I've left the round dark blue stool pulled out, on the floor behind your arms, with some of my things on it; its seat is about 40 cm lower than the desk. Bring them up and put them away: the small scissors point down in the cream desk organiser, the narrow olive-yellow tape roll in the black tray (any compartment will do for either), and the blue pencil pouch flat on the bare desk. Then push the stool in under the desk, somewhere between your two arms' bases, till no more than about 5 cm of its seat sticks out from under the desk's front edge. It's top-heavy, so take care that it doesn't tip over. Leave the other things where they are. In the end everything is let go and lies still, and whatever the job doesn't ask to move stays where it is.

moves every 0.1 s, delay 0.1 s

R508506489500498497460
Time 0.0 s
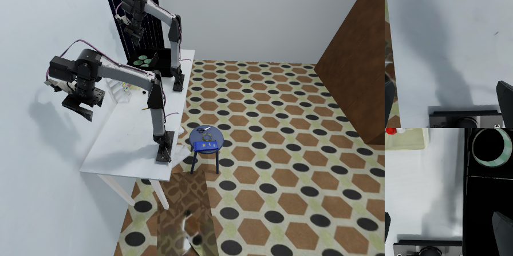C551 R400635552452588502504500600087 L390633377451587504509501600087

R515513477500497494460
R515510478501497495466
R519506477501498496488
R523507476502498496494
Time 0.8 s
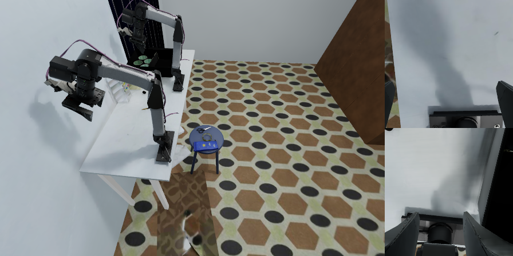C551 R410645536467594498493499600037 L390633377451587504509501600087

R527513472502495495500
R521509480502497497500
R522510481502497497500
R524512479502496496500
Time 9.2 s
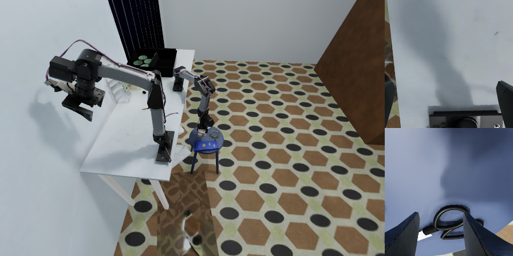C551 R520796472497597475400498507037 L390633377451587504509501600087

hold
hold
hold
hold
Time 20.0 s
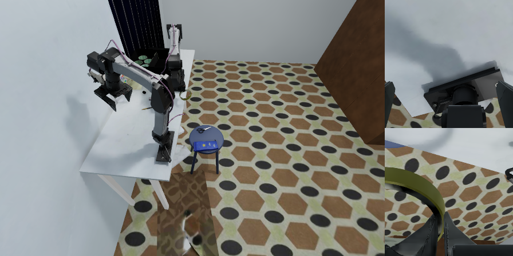C551 R479690490504599514470488594004 L412647405472596509552507585087

R480489512501509499497 L521511514497508498500
R475488515502511500497 L525513516496510497500
R470485518501514501497 L529516520495513497500
R468485519501514502497 L530517521496514497500
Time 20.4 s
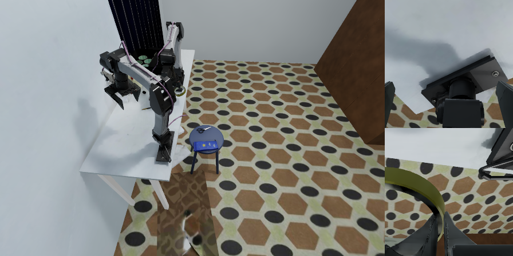C551 R471686495505599514485487598004 L419651411478597509564508576087

R468485520501514502497 L531518520496514497500
R470486519501513502497 L529517520496513498500
R470485520500512502497 L529517519496512498500
R470484520500512503497 L530519519496513498500
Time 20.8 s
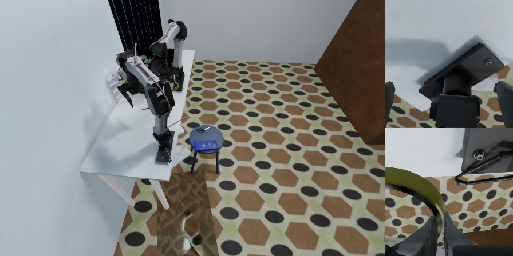C551 R461682503506599515505485599004 L430657419484598507578508562087

R470484519500512503497 L530520519496512497500
R471483520499512504497 L531521518496513497500
R472484523500512504497 L532522518495513497500
R473484524500512505497 L533522517494513497500
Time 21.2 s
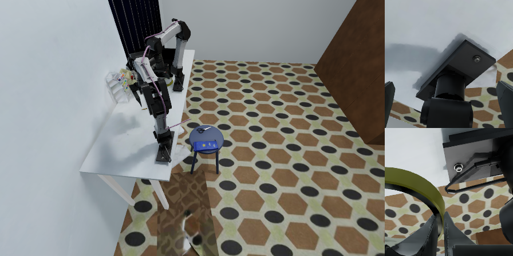C551 R452678511506599514524485596004 L440663425488599506588508547087

R474484525500511505497 L534523516494513497500
R475484526501511504497 L535524515495513497500
R476484528501511504497 L536524514495514497500
R477486529501511505497 L537524513495514498500
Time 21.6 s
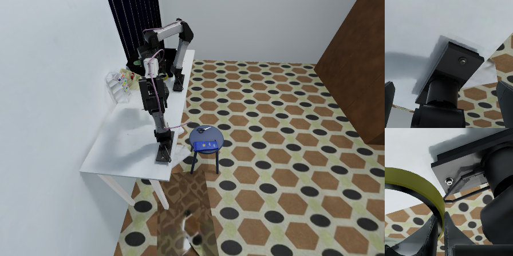C551 R445674520504599514542486590004 L451670431491600502595508530087

R480486531502511505497 L538524512495514498500
R481486532502511505497 L538525511495514498500
R486488522501506503497 L527518506496509498500
R487489523502506503497 L527519505495509498500
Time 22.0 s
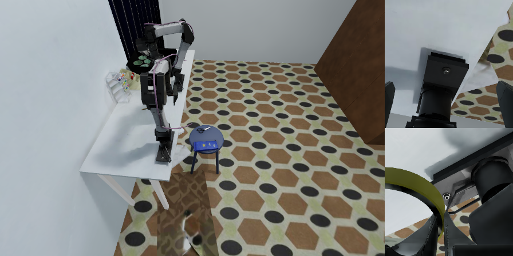C551 R440671530502599515557487581004 L462677436492600499599508513087

R487489526502508503497 L531520506496510498500
R486488532502511504497 L537525508495514498500
R488490524502507503497 L529520504496510498500
R490491525502506503497 L528521503496510499500
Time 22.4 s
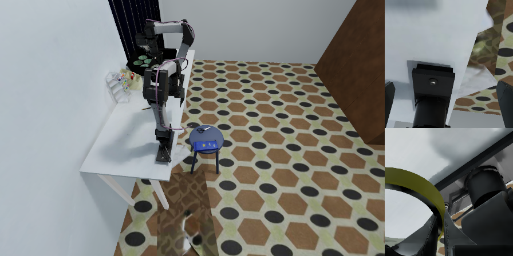C551 R438669539501599516568487573004 L471683440493600497600507500087

R489492528502508504497 L531523503496511499500
R488491534502511504497 L536527504495514499500
R489492527502507504497 L528522501496511499500
R490494528502507503497 L528521502497511498500
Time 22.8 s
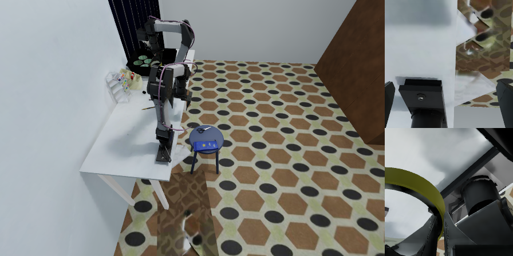C551 R437668548500598518577489562004 L481690441492600495599507486087

R491495531502509503497 L531523504498512498500
R491495536502511504497 L535528504496515499500
R492495529502507503497 L528521502497512499500
R493498530501507503497 L528520505498512498500
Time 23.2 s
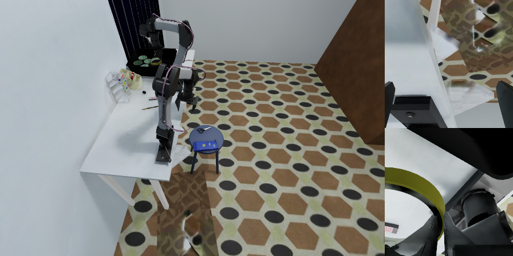C551 R436668557499598520585490551004 L489699442491599492596506474087

R494500533501509503497 L532521508500514497500
R495502538501511503497 L536527508499516497500
R495501528500507503497 L529521504498513498500
R496506528499507503497 L527522505499513498500
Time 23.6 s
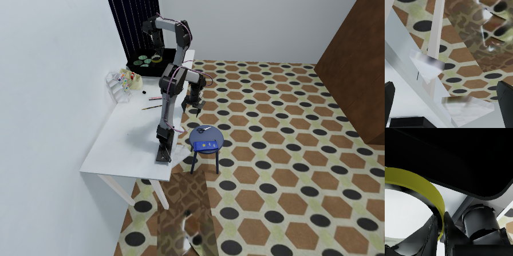C551 R437669568499597523592492539004 L498707443491599491592505462087

R497511530498507504497 L530525507500514497500
R499518533497509503497 L534530506499516497500
R500518523495506501497 L526524503498514498500
R502526516493504500497 L526525503499514498500
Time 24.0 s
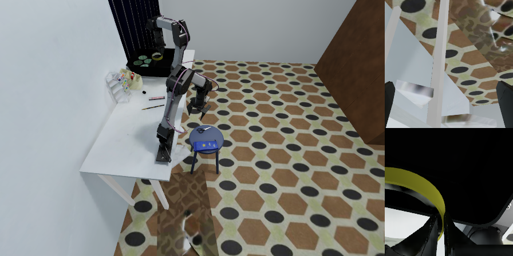C551 R437672578498597525596495527004 L506716445491599492586504450087

R501531514492504501497 L528527505500514497500
R503537514491504501497 L532533504500516497500
R501530509492502501497 L524526501498514498500
R500531504493501501497 L523527501498514497500
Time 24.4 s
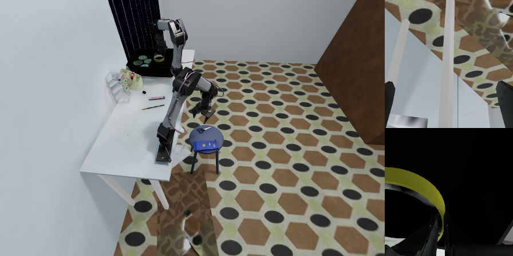C551 R439681584499598521598497520004 L513725446491599492579502439087

R498534502494500501497 L526530504500514496500
R500540501493500500497 L529535503500516496500
R500533498493500499497 L523529499498514498500
R500530497494499500497 L522529499498514498500
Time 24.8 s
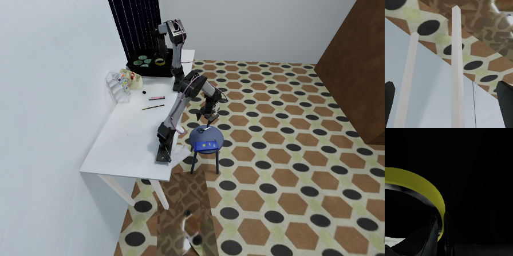C551 R439691585499598519598498519004 L520735447492599493571501429087

R498530498495499501497 L525532502500515496500
R499533497495499500497 L527537502500516496500
R499528495494499500497 L521530498499514498500
R499523495495499500497 L520531498499514497500
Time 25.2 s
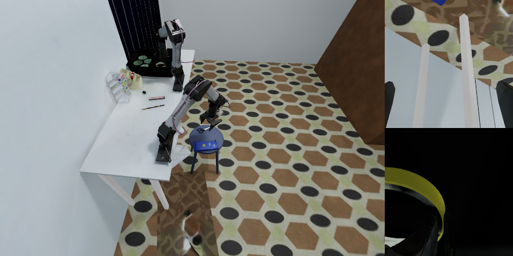C551 R439699585498598519598498519004 L526746447493600494561500421087

R499521497496499500497 L523533500500515496500
R499523497496499500497 L525539500500517496500
R500520496495499500497 L519532496499514497500
R500514495495499500497 L518533495499514497500
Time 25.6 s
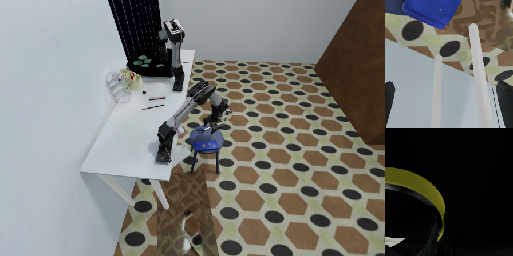C551 R439704585498598519598498519004 L532757448495600496550499414087

R499509496496499500497 L520535498500515496500
R498507497496499500497 L523540499500517495500
R498507497496499500497 L517533495499514497500
R498507498496499500497 L516534495499515497500
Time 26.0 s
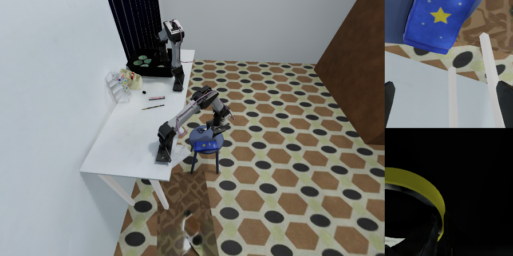C551 R439705585499598518598498519004 L536768448498600497539498408087

R498505498497499501497 L519536497501515495500
R498502500 L521542498501517494500
L514534494500514497500
R500500500500499500521 L512535493500515497500
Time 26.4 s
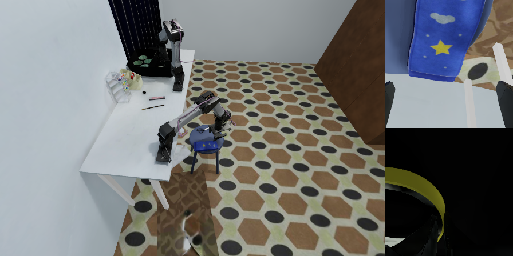C551 R438706584498599515598499520004 L541779448501600499527499404087

R500500501500500500521 L515537495501515495500
R500499501500500500516 L518543496502517494500
L512535493500514496500
R500494501 L507522492499510498500
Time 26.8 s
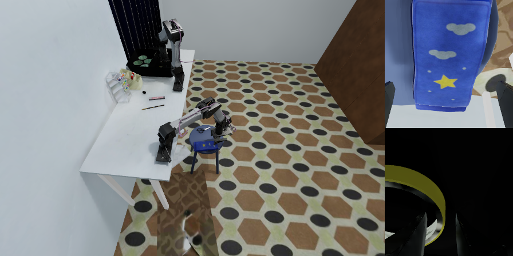C551 R439706584498599515598499520024 L544791448505600501515501401087

R500489501 L506509496499507498500
R499474502 L509502499500505498500
R497460505 L509502499500504498500
R494463509505500503500 L507503497499503498500
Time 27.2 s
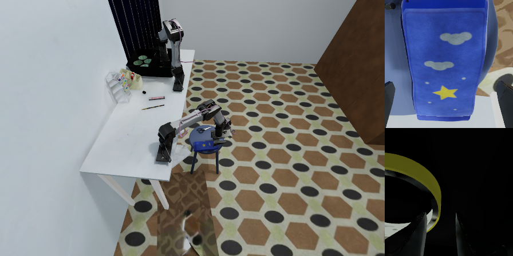C551 R440702582501600510598497520024 L544792448505600501511501401087

R494460510506500504500 L505503496499503498500
R497459506504500502500 L503504495
R496457506504500502500 L501504496
R495467508505500503500 L500503497
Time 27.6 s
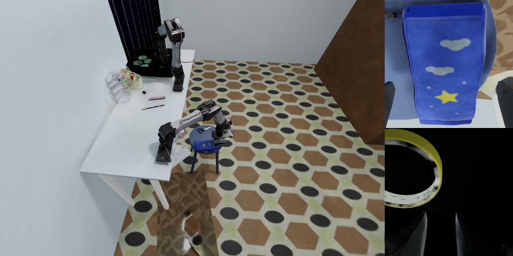C551 R439691583500599512598498520024 L546793447507600500509500400087

R496471506505500503540
R498474503504500502540
R498472504504500502540 L502499501
R497474505504500502524 L501499501
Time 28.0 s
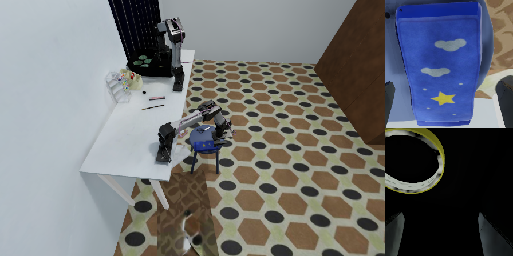C551 R439685584499599512598498520071 L545794447507600500509499400087

R497477504504500502516
R498480504504500502500
R498481503503500502500
R498480503504500502500
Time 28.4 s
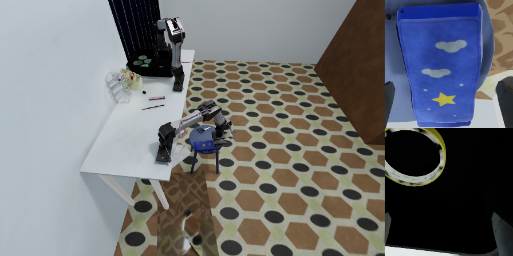C551 R438681584499599513598498520086 L546794447507600500509499400087

R498481503504500502500
R499483502503500502500
R499486502503500501500
R499488502503500501500
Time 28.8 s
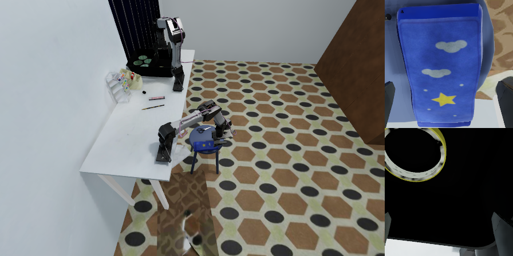C551 R438679585499599513598499520086 L546794447507600500509499400087

R499489502503500501500
R499490502503500501500
R499490502503500501500
R499492502503500501500
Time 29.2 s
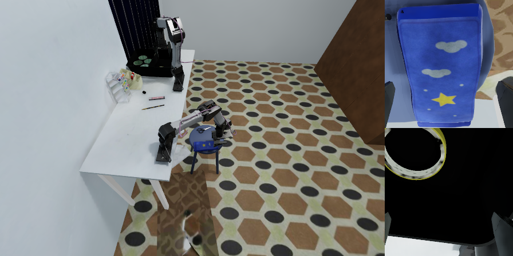C551 R438677585498599514598499520086 L546794447507600500509499400087

R500494501
R500497500
hold
hold
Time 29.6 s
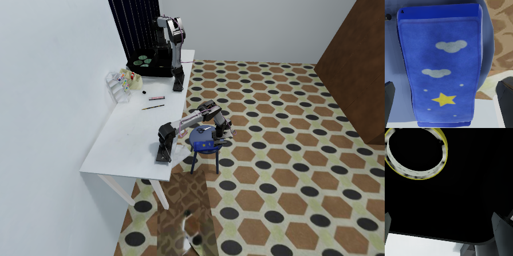C551 R438676585498599515598499520086 L546794447507600500509499400087

hold
hold
hold
L501507502
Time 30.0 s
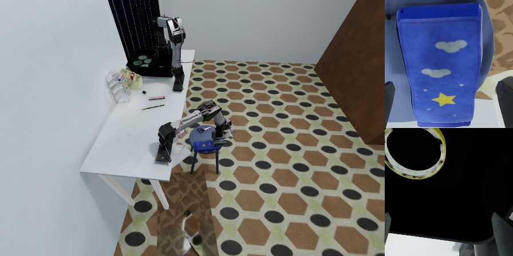C551 R438676585498599515598499520086 L545794447507600500509499400087

L503514503
L504524505
L499534502
L494535498499500503500
L492531497499500503500
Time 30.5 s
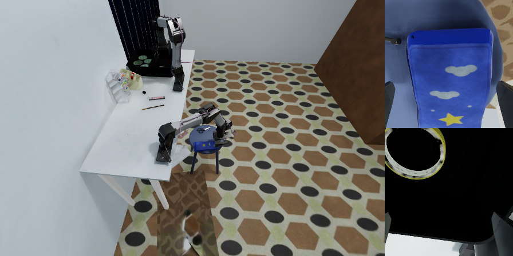C551 R438676585498599515598499520086 L548801449509600501509500400087

L495524499
L498521501
L498514501
L495510499
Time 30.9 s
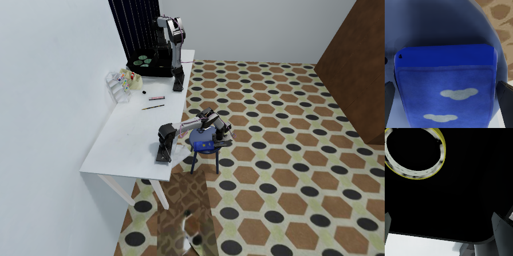C551 R438676585498599515598499520086 L548807449508600501509500400087

L495507499
L496506499
L495506499500500501460
L494506498499500502460
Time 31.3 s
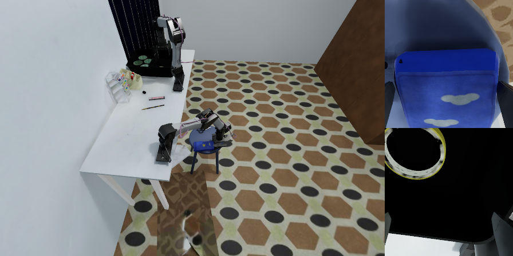C551 R438676585498599515598499520086 L548807449508600501509500400072

L494506498499500502460
L494506498499500501460
L494506498500500501460
L494505498500500501460
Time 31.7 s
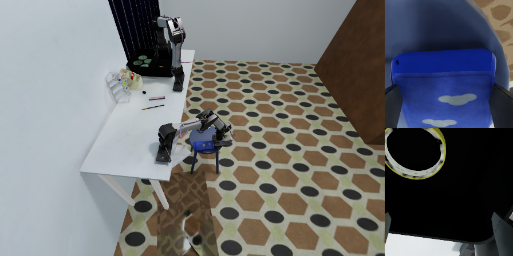C551 R438676585498599515598499520086 L548807449508600501509500400071

L494505498
L494505498
L494494498
L494481498
L495461498
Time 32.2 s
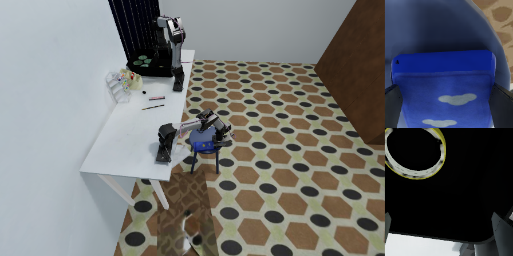C551 R438676585498599515598499520086 L546808447507600501509500400071

L503443503
L518445514502499497490
L535450525505499492490
L535460525506499492490
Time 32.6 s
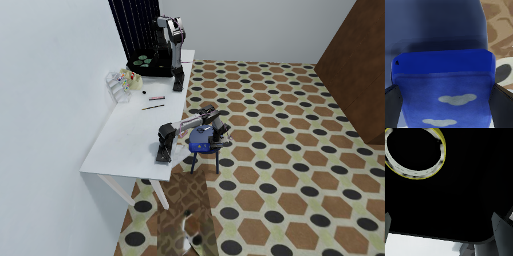C551 R438676585498599515598499520086 L540801443501600496509496400071

L526469519504500494490
L522473516503499495490
L522472516503499495490
L522473516503500495490
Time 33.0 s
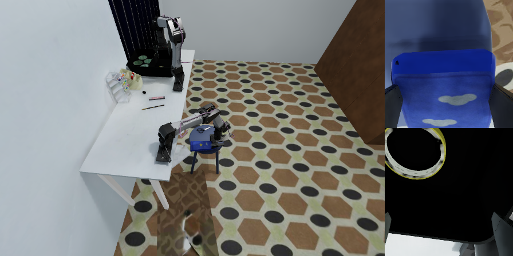C551 R438676585498599515598499520086 L542799445503600498509497400071

L519477513503500495490
L512486508502500497490
L502496501
L497503498
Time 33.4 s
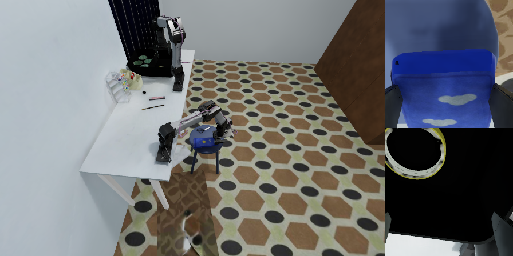C551 R438676585498599515598499520086 L548793449508600501508500400071

L497504497
L498503498
L497503498
L497503498
L497503498
L497503498
L497503498
L498503498
L498488497500498503490
L497473497501496506490
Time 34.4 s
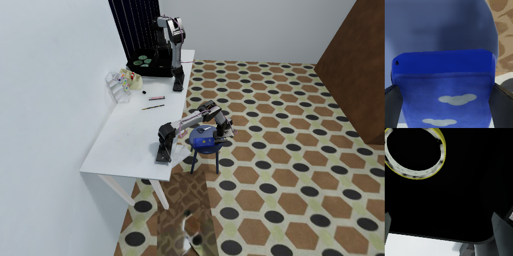C551 R438676585498599515598499520086 L547793448506600500509500400071

L500472500502496505490
L513459508505495502490
L518449510507495501490
L516442508508494503490
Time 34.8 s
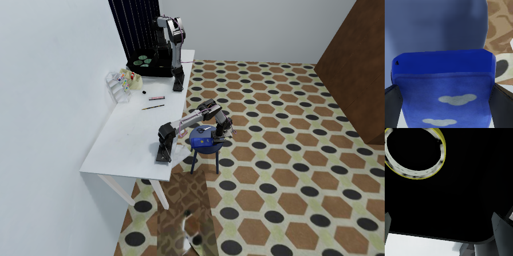C551 R438676585498599515598499520086 L543786445497600497513498401071

L515453508507495502490
L512455507508495502490
L506454504507495503490
L504448503507494504490
